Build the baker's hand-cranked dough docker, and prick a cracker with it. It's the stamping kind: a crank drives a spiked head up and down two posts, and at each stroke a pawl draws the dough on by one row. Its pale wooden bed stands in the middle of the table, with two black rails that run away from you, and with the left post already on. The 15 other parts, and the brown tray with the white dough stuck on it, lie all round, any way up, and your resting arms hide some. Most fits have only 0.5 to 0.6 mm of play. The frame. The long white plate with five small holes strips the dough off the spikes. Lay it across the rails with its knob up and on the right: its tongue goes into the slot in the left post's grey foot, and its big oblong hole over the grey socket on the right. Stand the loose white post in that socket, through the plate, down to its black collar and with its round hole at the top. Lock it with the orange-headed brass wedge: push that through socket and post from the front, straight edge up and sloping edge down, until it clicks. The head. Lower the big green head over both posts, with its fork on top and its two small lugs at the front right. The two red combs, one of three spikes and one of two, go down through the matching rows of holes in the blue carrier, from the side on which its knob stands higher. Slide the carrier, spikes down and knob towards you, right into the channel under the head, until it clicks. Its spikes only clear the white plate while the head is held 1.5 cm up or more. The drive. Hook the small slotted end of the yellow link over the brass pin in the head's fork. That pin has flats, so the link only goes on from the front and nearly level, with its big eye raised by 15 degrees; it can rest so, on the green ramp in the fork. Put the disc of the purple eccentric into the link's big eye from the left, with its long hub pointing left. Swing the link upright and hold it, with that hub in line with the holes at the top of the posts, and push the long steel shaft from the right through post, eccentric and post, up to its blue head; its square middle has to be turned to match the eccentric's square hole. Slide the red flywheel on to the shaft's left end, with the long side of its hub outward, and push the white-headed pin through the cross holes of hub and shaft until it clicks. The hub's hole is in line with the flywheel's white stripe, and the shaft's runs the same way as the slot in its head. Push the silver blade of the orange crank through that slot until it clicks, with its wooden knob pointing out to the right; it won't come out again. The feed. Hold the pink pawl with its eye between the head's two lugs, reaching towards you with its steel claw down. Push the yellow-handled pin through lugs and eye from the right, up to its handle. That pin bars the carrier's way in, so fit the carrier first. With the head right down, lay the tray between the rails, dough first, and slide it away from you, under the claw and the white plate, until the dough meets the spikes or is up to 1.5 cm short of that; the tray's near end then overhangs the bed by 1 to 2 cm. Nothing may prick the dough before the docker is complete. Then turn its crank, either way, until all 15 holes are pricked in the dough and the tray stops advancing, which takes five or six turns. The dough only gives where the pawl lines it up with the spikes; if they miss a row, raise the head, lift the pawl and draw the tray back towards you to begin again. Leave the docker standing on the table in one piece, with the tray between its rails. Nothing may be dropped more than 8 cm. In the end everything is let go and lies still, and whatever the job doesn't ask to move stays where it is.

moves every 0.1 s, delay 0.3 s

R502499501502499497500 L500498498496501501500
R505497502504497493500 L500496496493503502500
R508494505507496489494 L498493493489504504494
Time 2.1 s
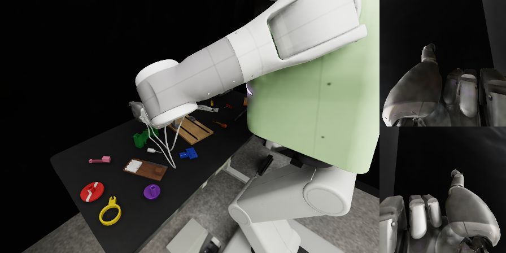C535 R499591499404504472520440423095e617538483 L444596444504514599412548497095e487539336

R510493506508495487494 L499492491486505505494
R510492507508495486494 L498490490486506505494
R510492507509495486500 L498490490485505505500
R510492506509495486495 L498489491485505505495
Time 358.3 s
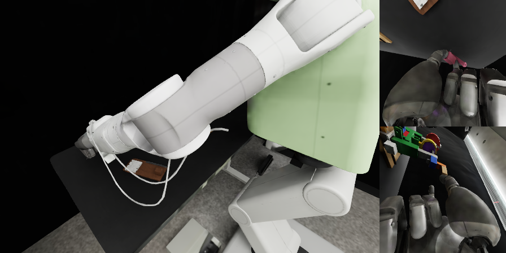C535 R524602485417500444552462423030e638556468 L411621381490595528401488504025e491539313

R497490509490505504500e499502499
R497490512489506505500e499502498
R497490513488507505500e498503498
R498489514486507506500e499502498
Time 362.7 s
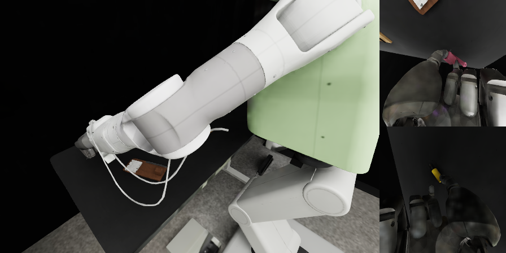C535 R537627509502569572600500497030e631569454 L411621381490595528401488504025e491539313

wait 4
R500504502
R501509504499501501500
R500510504e493508487
R500510505e491510484
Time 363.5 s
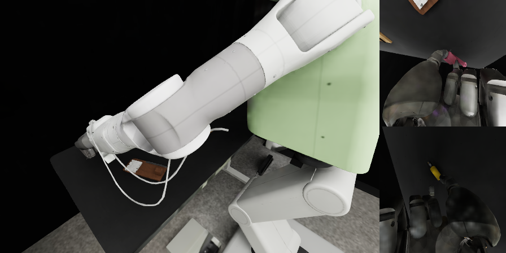C535 R536628509502571570600501496030e631569454 L411621381490595528401488504025e491539313

R500512503
R500512505
R499506504
R499504502e492506489
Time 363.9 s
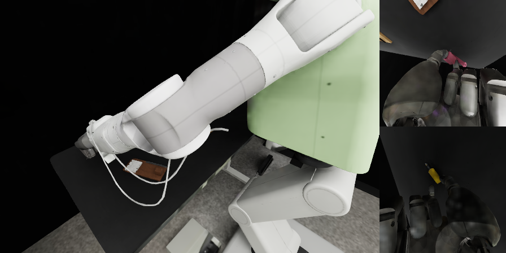C535 R537633511502572569600502496030e628572450 L411621381490595528401488504025e491539313

R500506503e491507488
R499506499
R500502502
R499502501500500500493
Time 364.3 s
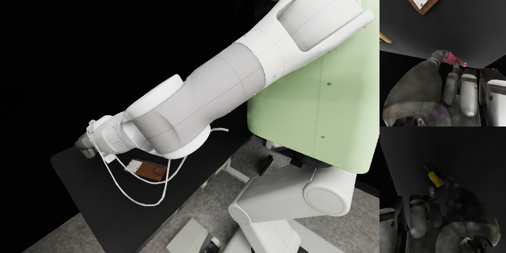C535 R537636513502572570600502495030e626573448 L411621381490595528401488504025e491539313

R498503500500500500493
R498503499501500500486e494504493
R499503499501500500489e494504492
R499503498499500500484
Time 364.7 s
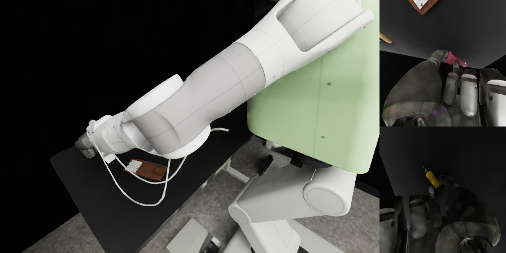C535 R537637513502572569600501495027e625574447 L411621381490595528401488504025e491539313

R500502499499500500487
R501502499499500499488
R501502498500500499488
R501502498
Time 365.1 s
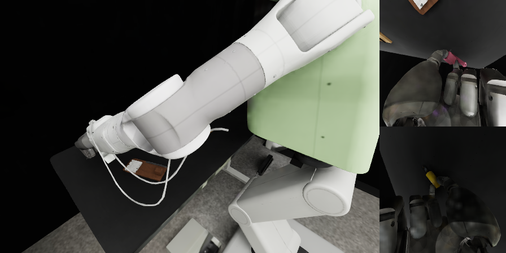C535 R536637513502571570600502495015e623574445 L411621381490595528401488504025e491539313

R501502499
R501502499
R501495499
R501488499
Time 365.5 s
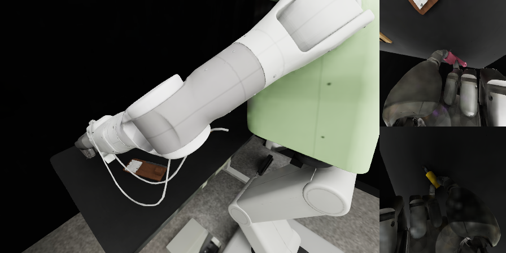C535 R536637513502571570600502495015e623574445 L411621381490595528401488504025e491539313

R501478500
R501472500
R501477500
R501483500
R501492500
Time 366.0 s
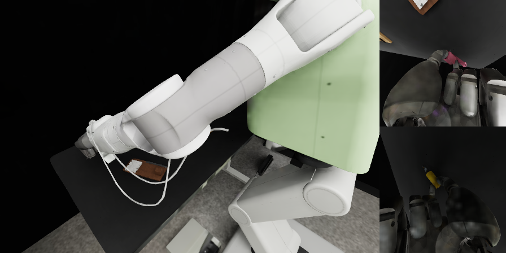C535 R536630513502572570600501495015e625574445 L411621381490595528401488504025e491539313

hold
hold
hold
L506500506501503501490e501501498
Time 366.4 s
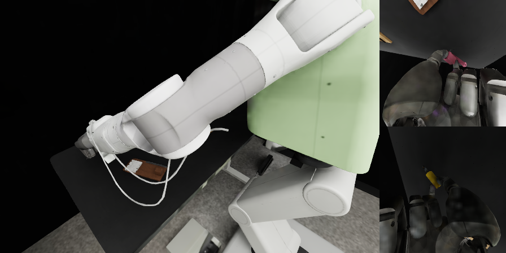C535 R536624513502572570600501495015e627574446 L411621381490595528401488504025e491540313

L523498520503510503490e505504492
L543493534507517507490e510506484
L556486540509521509490e513506479
L560478538510521509490e513504479
L552476530510518509490e511502482
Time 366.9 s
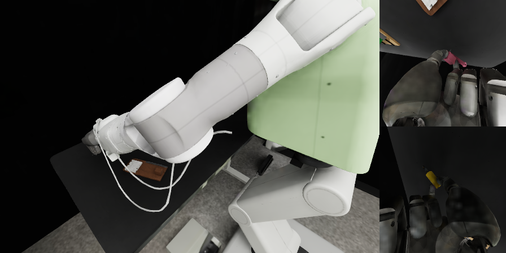C535 R536624513502572570600501495015e627574446 L418619388489594533402484514025e493540311

L534484518506512506490e507501489
L513494506502504502490e502500496
L502499500
hold
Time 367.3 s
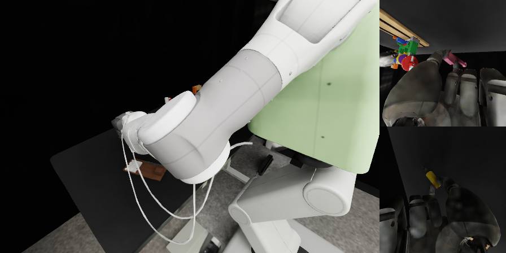C535 R536624513502572570600501495015e627574446 L441610403489586549413468538025e497542303

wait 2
L518507508499503499490e502504501
L564522525497510498490e507513504
L616530539497516497490e514524506
L647520543500519497490e521529506
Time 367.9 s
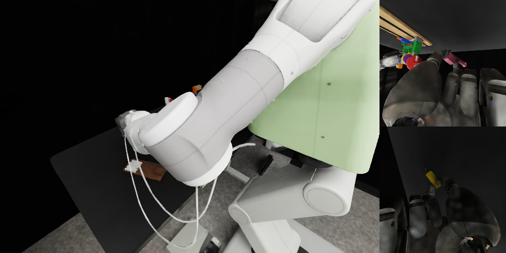C535 R536624513502572570600501495015e627574446 L444610404489586550415467540025e499543302

L647499536504517497490e524529506
L621481526506512497490e522524504
L573481514505507497490e515515503
L526492505502502499490e506505501
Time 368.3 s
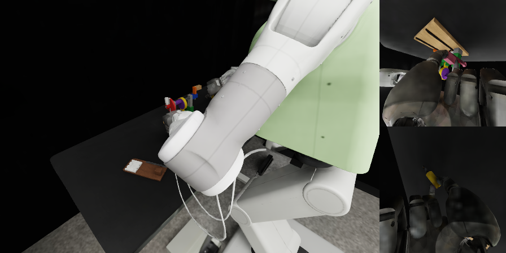C535 R536624513502572570600501495015e627574446 L495618420504587550426469559025e504552304

L504499501
hold
hold
hold
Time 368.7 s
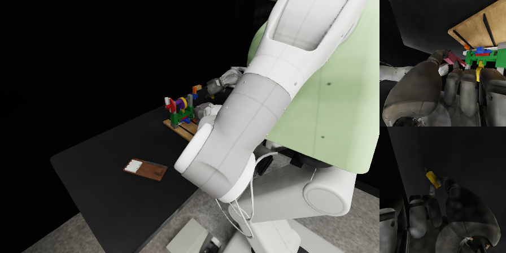C535 R536624513502572570600501495015e627574446 L521613425510584553430468564025e510558305

L498503505499500500490e500503505
L490512516494500502490e500509518
L484518528490501504490e499515533
L483516536489501504490e499515541
L485512534489501503490e499512540
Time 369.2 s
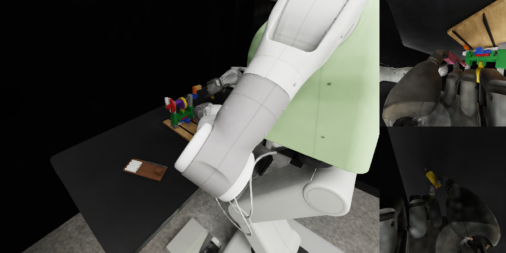C535 R536624513502572570600501495015e627574446 L520614427509586551430469565025e510559308

L492505523493501502490e499506527
L498501509e500502510
hold
hold
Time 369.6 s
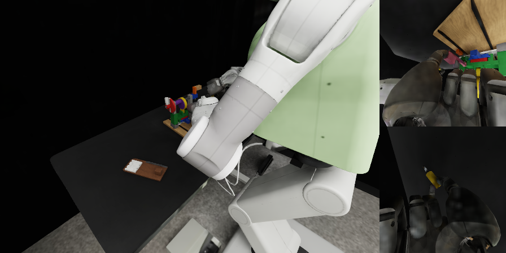C535 R536624513502572570600501495015e627574446 L513621440505593536433477570025e510564322

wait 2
R495493504503497501490e501498505
R481474512512489503490e503493515
R466451516523480505490e505485528
R457436512530471506490e509477538
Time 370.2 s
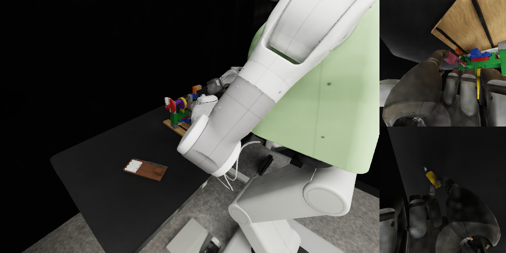C535 R536624513502571570600501496015e627573447 L513621441505593535433477571025e510564324

R457433500533463505490e512468543
R466441483532459503490e516460544
R483459470527458498490e520454541
R504481465521459493490e522451535
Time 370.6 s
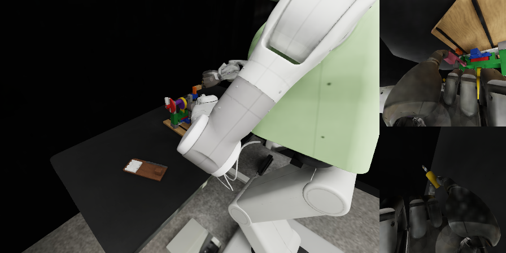C535 R520602516467541585594504534015e630565459 L513621441505594535433477571025e510564324

R525499467514463489490e524450527
R541511474508470485490e525454518
R547515481504477485490e523461511
R542513488501485488490e518471505
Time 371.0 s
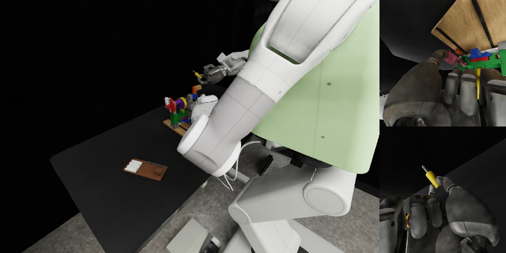C535 R516589502420517557554480582015e638547475 L513621441505594535433477571025e510564324

R527507495500492493490e511483502
R510502499500497497490e504494501
hold
hold
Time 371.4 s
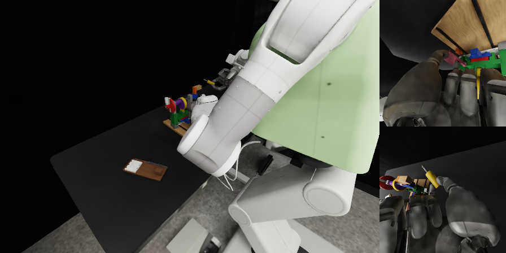C535 R533595494410531532522468592015e647532480 L513621441505594535433477571025e510564324

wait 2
R498503497e497502501
R493513491502496498490e490506502
R487525483505491496490e481511504
R481533474508487496490e472514505
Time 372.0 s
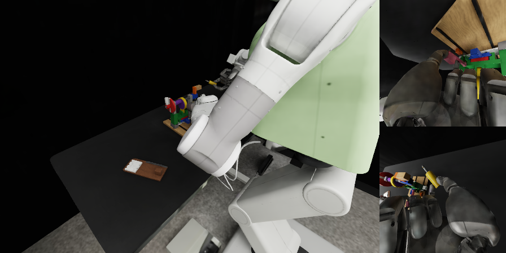C535 R535595493411533530520468593015e647531480 L513621441505594535433477571025e510564324

R477538468510484495490e464514505
R476538466513481494490e458512505
R476535468516478494490e456508504
R478531473518478494490e455503502
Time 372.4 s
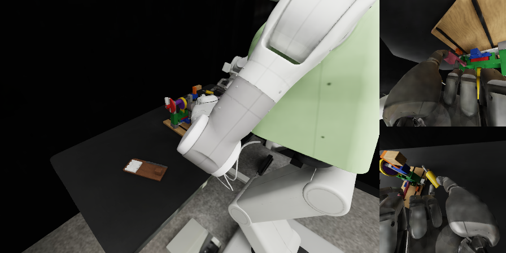C535 R529608485409536520503458591015e638535482 L513621441505594535433477571025e510564324

R481525479518479495490e458499501
R484519487517481496490e463497500
R488512493514485497490e472496499
R492506497508491499490e484497499
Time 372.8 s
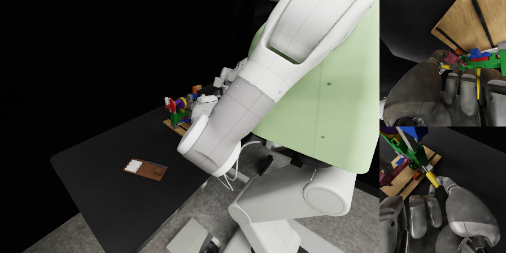C535 R521624472410543500471438573015e620538483 L513621441505594535433477571025e510564324

R497502499503496500490e494499500
hold
hold
hold
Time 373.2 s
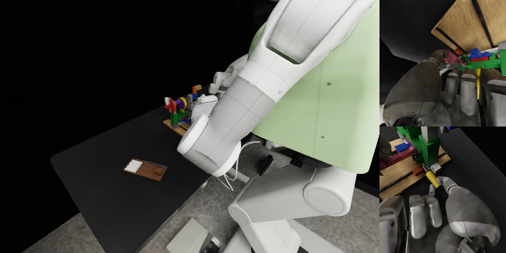C535 R517629470412547491456429555015e609537483 L513621441505594535433477571025e510564324

hold
L500501501501499500490
L500502501
hold
L500502501
L500503501501499500490
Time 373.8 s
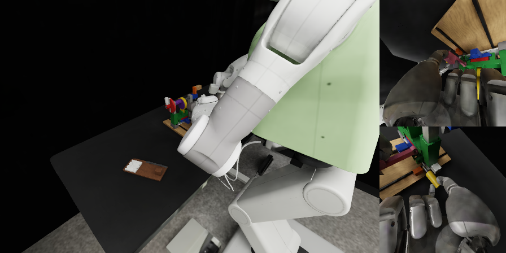C535 R517629470412547491456428554015e609537483 L513622441505593536433477570025e510565324

L500502501
hold
hold
hold
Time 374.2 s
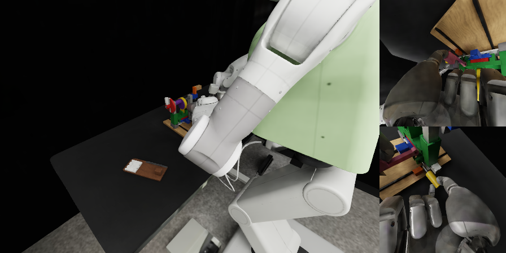C535 R517629470412547491456428554015e609537483 L513623441505593536432476569025e510565325

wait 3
L501501500
L501503500
L500503500
L500503501501500500490
L501503501
L501503500
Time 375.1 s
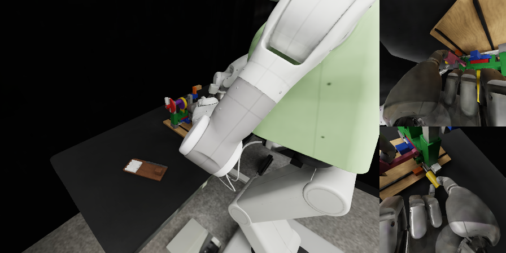C535 R517629470412547491456428554015e609537483 L513623442504593536432476569025e511565325

L500503500e495497502
L501503500e495497502
L500503500
L500503500
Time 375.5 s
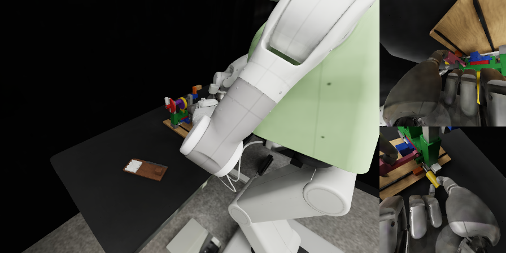C535 R517629470412547491456428554015e609537483 L513625442504593537432476569025e511565325

hold
L500502500
L500503500
L501503500
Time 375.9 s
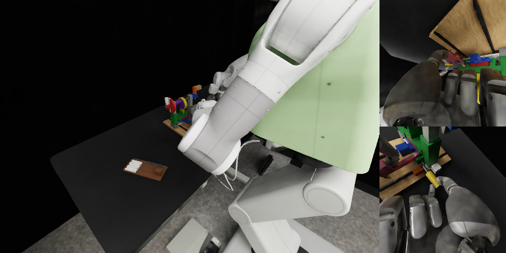C535 R517629470412547491456428554015e609537483 L513626442504593537432475569025e510565326

L501504500
L500503500
Le496497502
Le496497502
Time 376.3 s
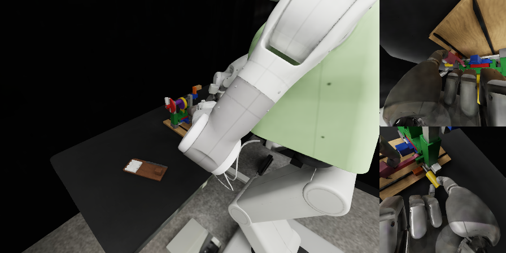C535 R517629470412547491456428554015e609537483 L513627442504593537432475569025e510565326

hold
hold
hold
R499500499
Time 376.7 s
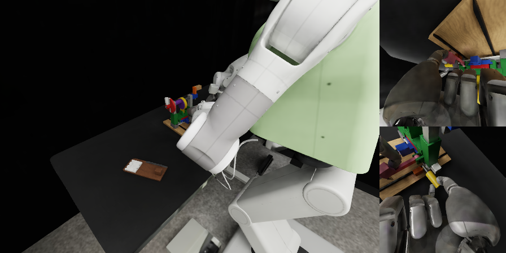C535 R517629470412547491456428554015e609537483 L513628442504593537432475569025e509565327

R497500498
R498500499499501500490
R498500498
R498500498
R498500498e494494501
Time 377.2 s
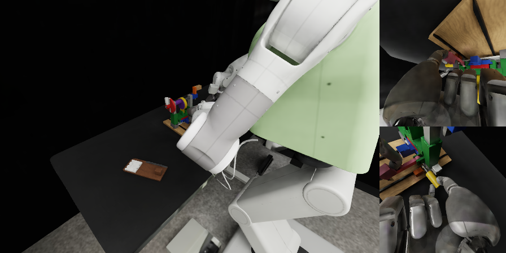C535 R516629469412547491456428554015e609537483 L513628442504593537432475569025e509565327

Re495494502
R498498501
hold
hold
